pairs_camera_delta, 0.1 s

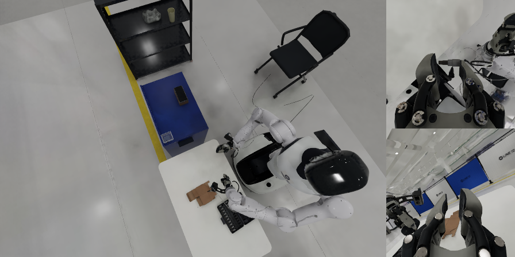R 201 182 1345, -79 26 -55, -61 -41 68, 19. L 246 380 1311, -11 -40 91, 1 -92 -40, 32. Camera 1531, 0 -30 -95

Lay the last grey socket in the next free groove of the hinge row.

R: position x=-2 y=-5 z=+0 rotation rx=-0.1 ry=-0.3 rz=+0.7 grip=-1 | L: position x=+6 y=+36 z=+1 rotation rx=-6.6 ry=-1.2 rz=+7.6 grip=-10
